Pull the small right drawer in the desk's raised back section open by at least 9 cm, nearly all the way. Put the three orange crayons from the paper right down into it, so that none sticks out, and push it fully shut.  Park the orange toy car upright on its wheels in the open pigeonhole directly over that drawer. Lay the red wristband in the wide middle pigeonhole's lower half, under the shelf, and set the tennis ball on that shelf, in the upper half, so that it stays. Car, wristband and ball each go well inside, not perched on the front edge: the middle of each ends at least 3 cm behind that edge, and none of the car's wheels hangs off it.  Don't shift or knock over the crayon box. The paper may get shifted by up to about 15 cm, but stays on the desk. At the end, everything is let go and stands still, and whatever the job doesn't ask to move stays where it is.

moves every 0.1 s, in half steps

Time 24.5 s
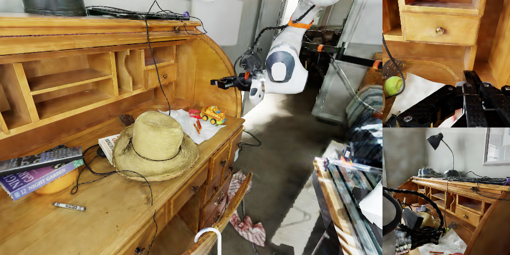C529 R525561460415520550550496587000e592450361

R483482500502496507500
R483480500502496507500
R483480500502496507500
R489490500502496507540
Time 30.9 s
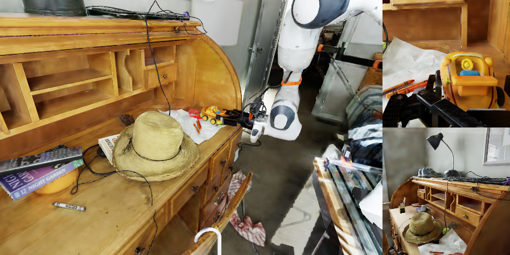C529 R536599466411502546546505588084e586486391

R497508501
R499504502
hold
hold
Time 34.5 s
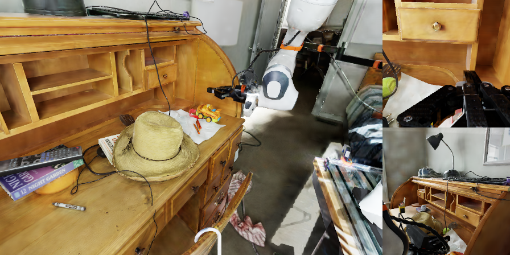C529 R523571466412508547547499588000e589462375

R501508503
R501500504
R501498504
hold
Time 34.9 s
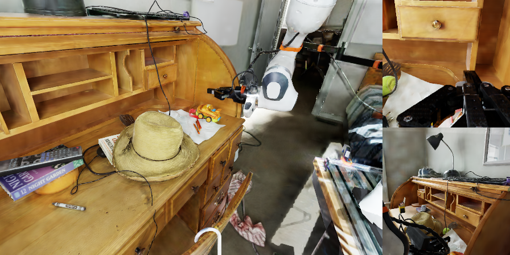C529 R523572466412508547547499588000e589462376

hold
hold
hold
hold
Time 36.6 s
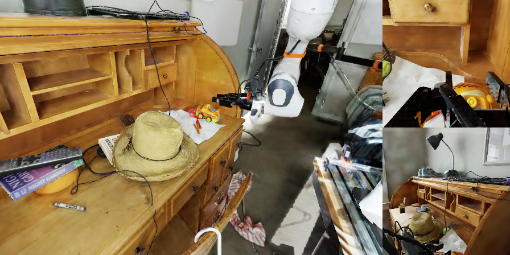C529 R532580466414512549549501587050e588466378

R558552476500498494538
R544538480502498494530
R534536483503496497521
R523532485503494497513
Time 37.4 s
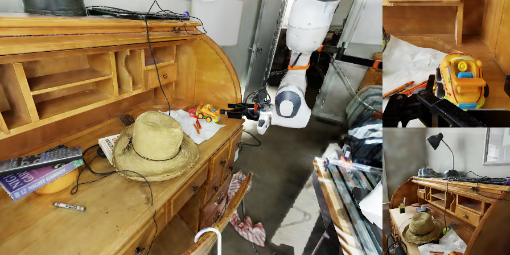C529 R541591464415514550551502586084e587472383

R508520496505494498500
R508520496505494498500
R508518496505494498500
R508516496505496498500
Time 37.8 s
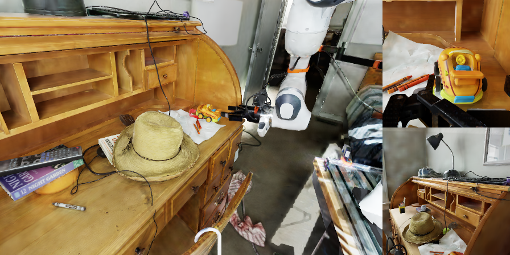C529 R542594465414514550551501586084e586474385

R506510496505496498500
R502506494505496498500
R500502494505496498500
R500500494504496499500
R500500494503496499500
R500500494503496499500
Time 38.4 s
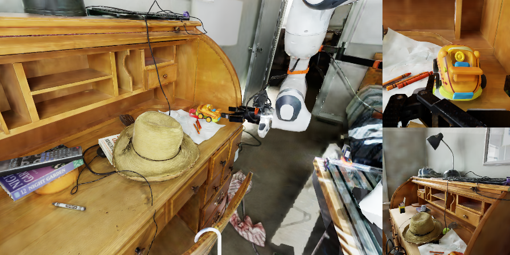C529 R543595465414514550550501586084e586475385

R500500494
R499498496
hold
hold
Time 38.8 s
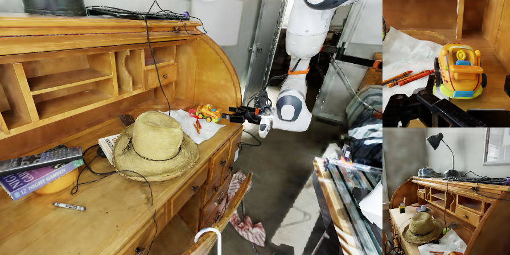C529 R543596464414514549549500587084e588475386

hold
hold
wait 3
R495500502501498504500
R489504507500496511500
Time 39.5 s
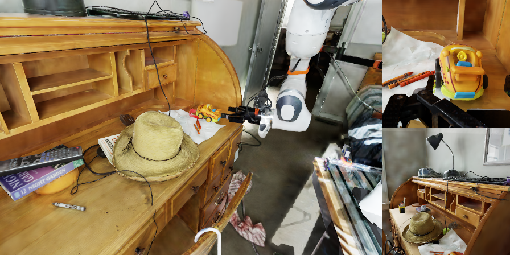C529 R542595464413513548548500587084e588476387

R477510515499494521500
R468522523498492529500
R463530525496494524500
R463534527494496517500
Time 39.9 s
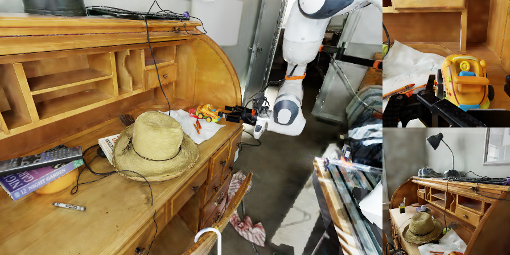C529 R538595466411503546546504589084e588481390

R460530528494498511500
R460520528495498507500
R472516524496500505500
R477518523494502504500
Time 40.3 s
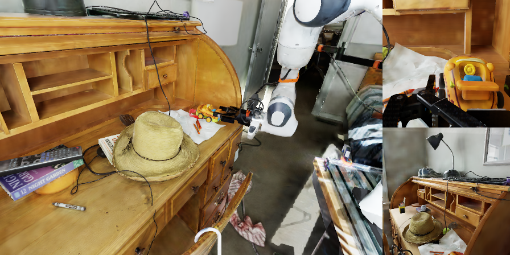C529 R533596468410500543543504590084e587485392

R479520522493504502500
R480522520493504502500
R484522520492506499500
R485524518492506499500
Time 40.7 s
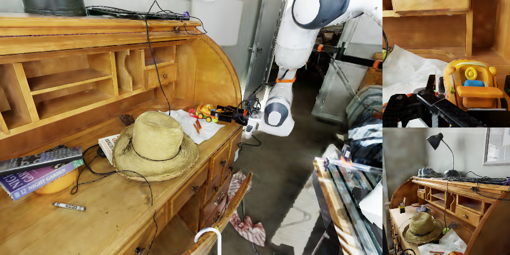C529 R530596470410499543543505590084e587486392

R484524520492506499500e497514503
R482524519492504499500e496514505
R482522519492504499500
R489522517494504500500
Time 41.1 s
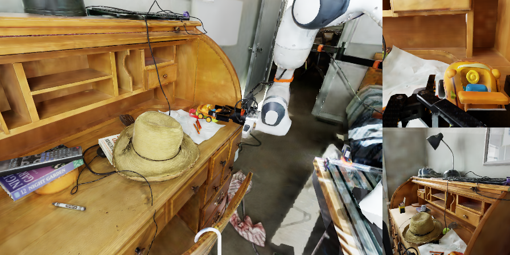C529 R527596471410499543543505590084e587487392

R495522513494504500500
R498524512492506499500
R500524511492506497500
R500522511492506497500
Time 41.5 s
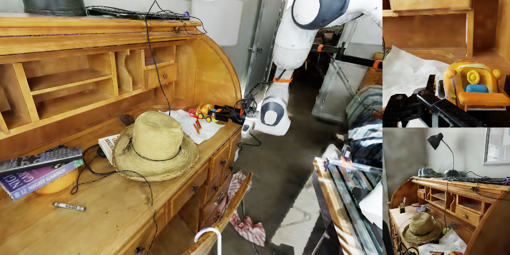C529 R527596471410499543543505590084e587487392

R500522511492506499500
R499518508494504500500
R498514506
R499508504
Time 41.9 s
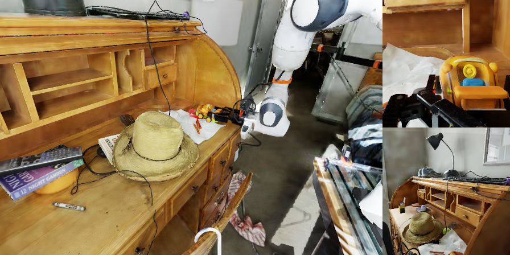C529 R527598472411500545545507589084e587488392

hold
hold
hold
hold
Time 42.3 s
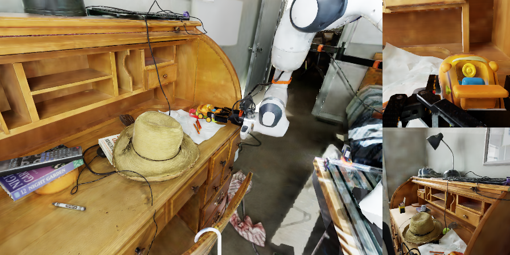C529 R527599473411500545545508589084e587489393

hold
hold
hold
hold
R503498499500500500460
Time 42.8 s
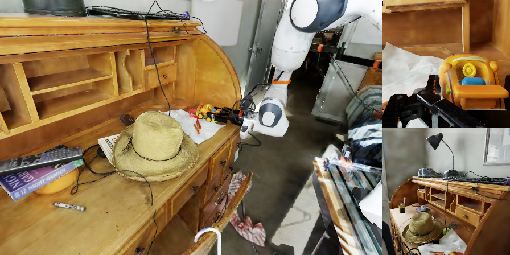C529 R527599473411501545545508589082e586489392

R501498498500500500460
R501498498500500500460
R501498498500500500460
R501498498500500500460
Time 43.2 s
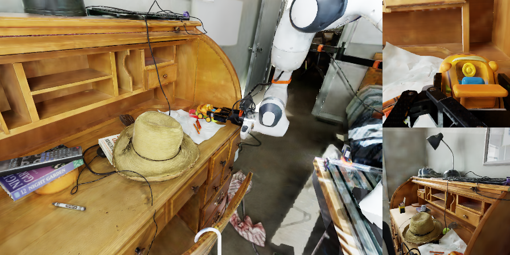C529 R527599473411501545545508589069e586489392

R501498498500500500460
R501498498500500500460
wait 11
R501496498
R501492498
R499484497
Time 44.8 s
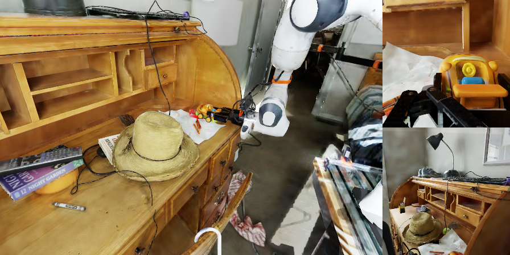C529 R527598472411501545545508589069e586488392

R500476500
R500468500
R501462503
R502472501
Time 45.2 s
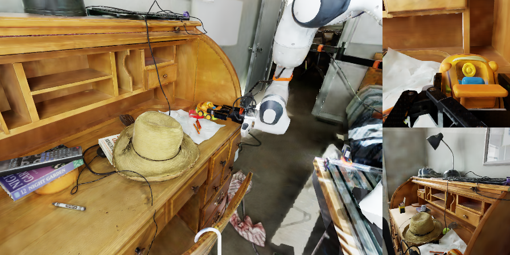C529 R527595472411500545545507589069e586486391

R502482501
R500492500
hold
hold
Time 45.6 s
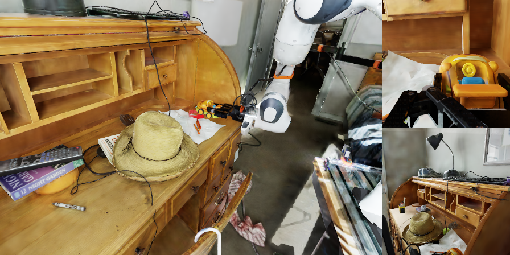C529 R527593472411500545545508589069e587484390

hold
hold
hold
hold
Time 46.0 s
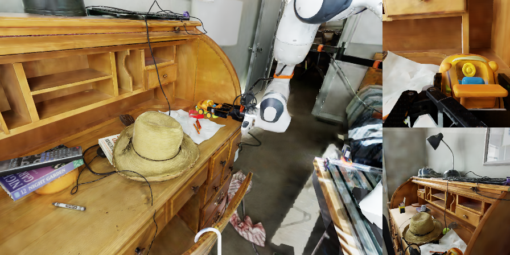C529 R527593473411501545545508589069e587484390

hold
hold
hold
hold
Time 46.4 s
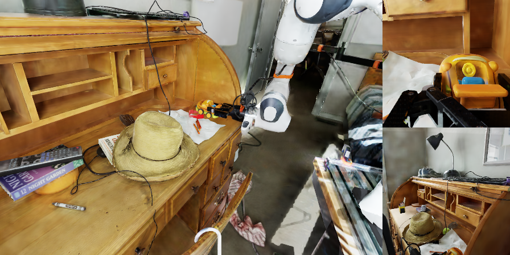C529 R527593472411501545545508589069e587483390

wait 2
R496490501
R492480499501500498490
R479452492500502494490
R467428486499502491490
R454404475498504489490
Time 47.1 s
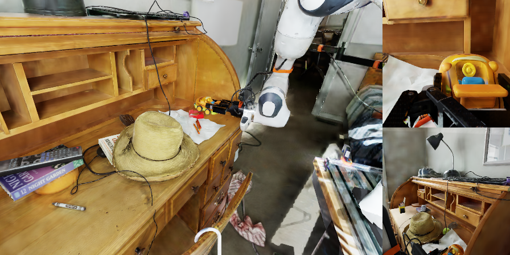C529 R524588473411503545545506589069e587478387

R450388469498504489490
R451382465498506487490
R455382466498506487490
R459384466498508489490
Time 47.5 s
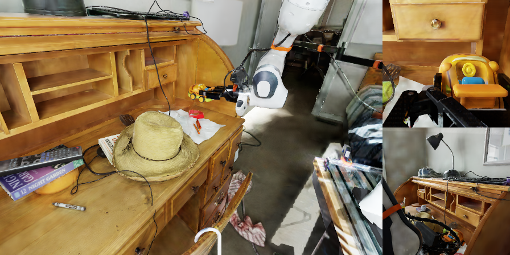C529 R515571470411511545545503589069e588464377

R460386469498508489490
R460388470497508490490
R457390472497508490490
R449398477498508493490
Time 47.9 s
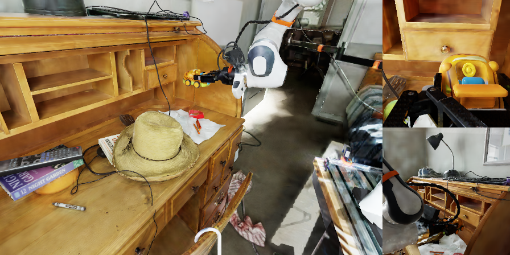C529 R508554467413517547547500588069e592453366

R439408480498508495490
R429426489499506497490
R425446500
R429462508
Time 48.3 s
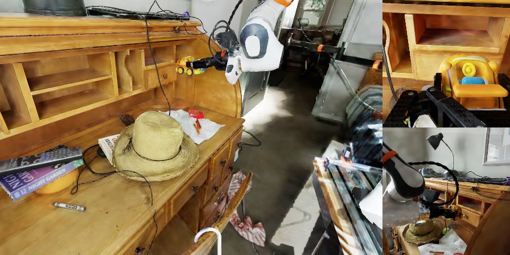C529 R500542464414520548549499587069e594448359

R449482511
R454490515
R456494516
R454496515
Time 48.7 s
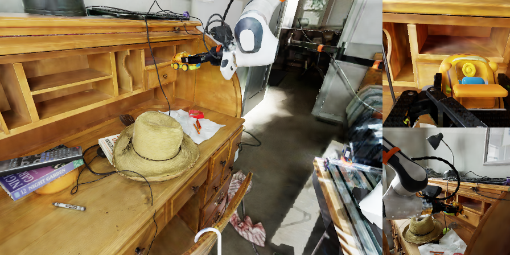C529 R496539464415520548549499587069e594448359

R452498515
R455500513
R457502514
R458504515
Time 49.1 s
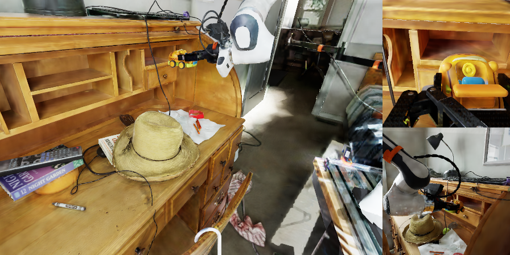C529 R492537465415520548549499587069e592449359

R459504513
R462504512
R466506511
R471508511
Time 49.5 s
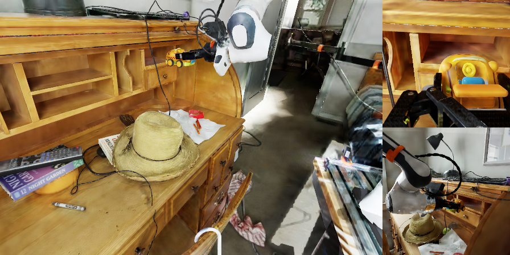C529 R490536465415520548549499587069e591449359

R475510510
R476512508
R478510509
R478510507
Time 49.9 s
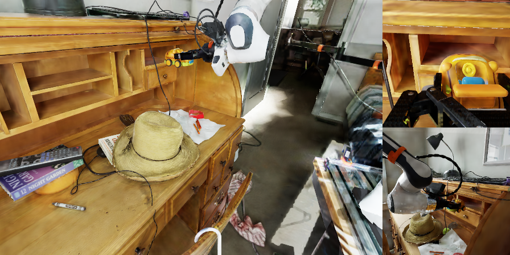C529 R488537466415520549550500587069e590450360

R485508505
R492504504
hold
R504496501
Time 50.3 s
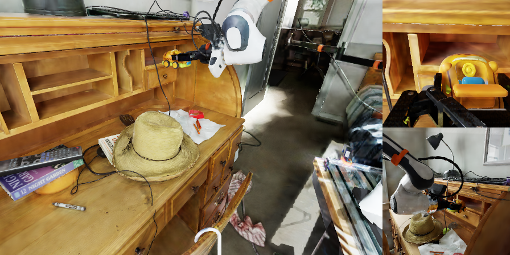C529 R486538467415519549550501587069e589452361

R504496499
R504496499
R505498498
R505498498
R499498502
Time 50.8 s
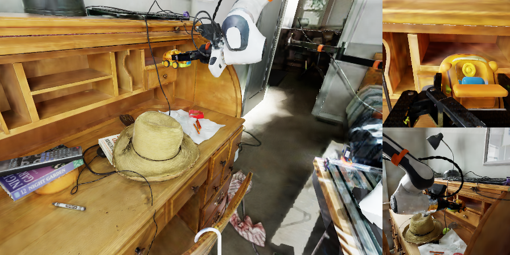C529 R486538467415519549550500587069e589452361

R494498504
R477500515
R464502523501500498490
R450506531
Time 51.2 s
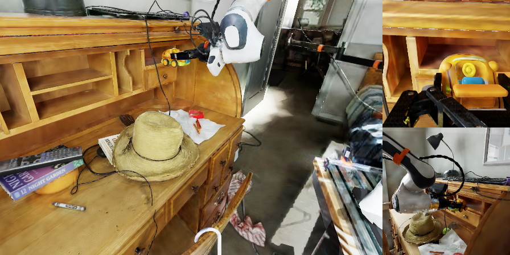C529 R485536468415519549550499587069e588453362

R440512536
R436516536
R433516537
R435514538
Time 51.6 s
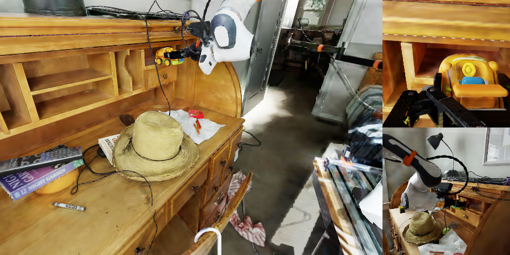C529 R477537473415519550550497587069e583458364

R435512538
R435512538
R436512536
R436514536
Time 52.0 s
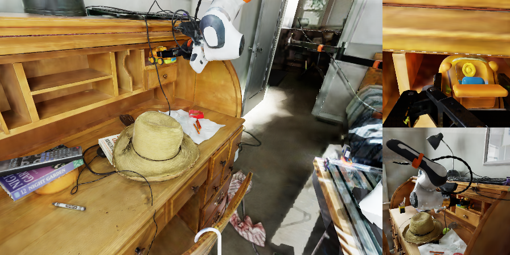C529 R470537477416519550551497586069e579464367

R438514535
R452512525
R455512524
R458512521
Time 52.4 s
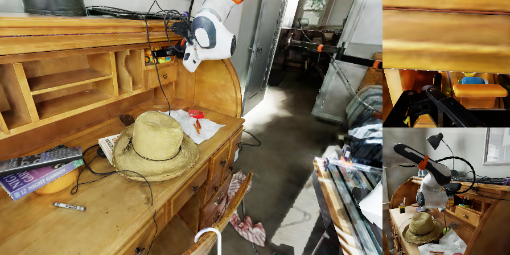C529 R464537481416519550551498586069e575469370

R461510520
R467512514
R472512513
R472512511
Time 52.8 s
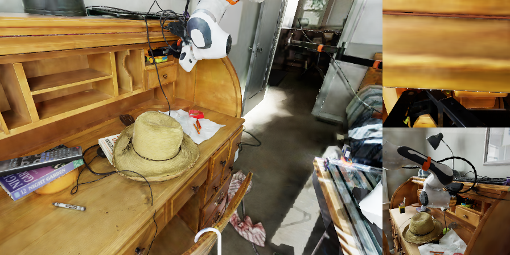C529 R460537483416519550551498586069e573473371

R472510511
R472510511
R471510511
R476512508
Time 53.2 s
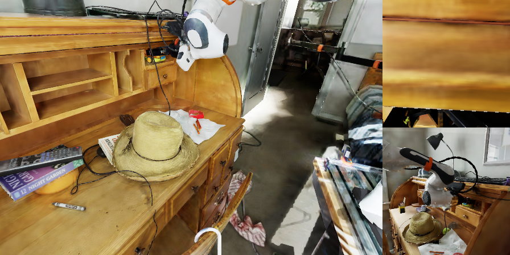C529 R458537485416519550551498586069e572476372

R481512506
R484512503
R489510500
R490508498
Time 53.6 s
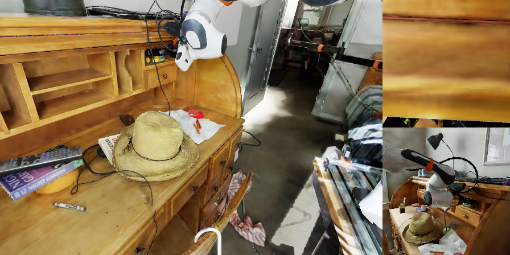C529 R457538485416519550551498586069e571478373

R492508499
R492508499
R494506500
R496504499
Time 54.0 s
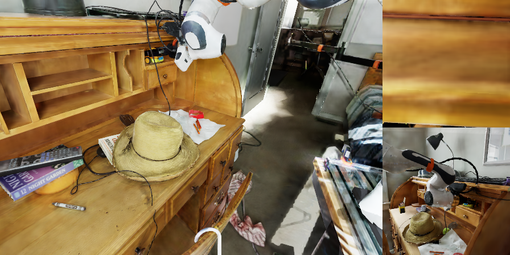C529 R456538485415520549550499587069e570479373

hold
hold
hold
hold
R501502498501500498516
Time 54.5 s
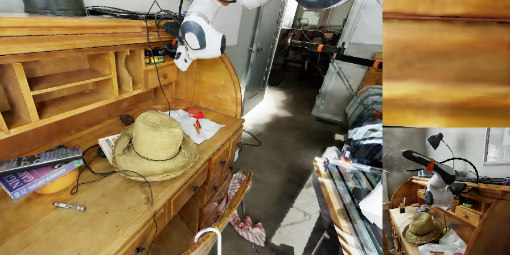C529 R456538485415520549550499587069e570479373

R501502498501500498516
R501502498500500500516
R501502498502500501509
hold
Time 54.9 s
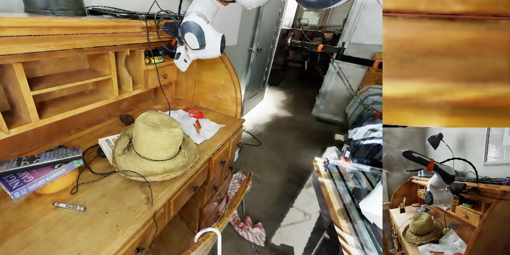C529 R455539485415520549550499587084e570479373

R504500501
R504498501
R504498501
R504498501
R504498501
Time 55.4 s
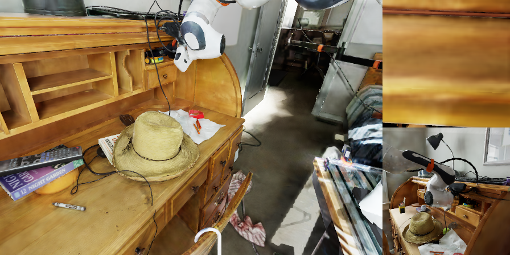C529 R455539485415520549550499587084e570479373

R504498501
hold
R508496496
R511494493
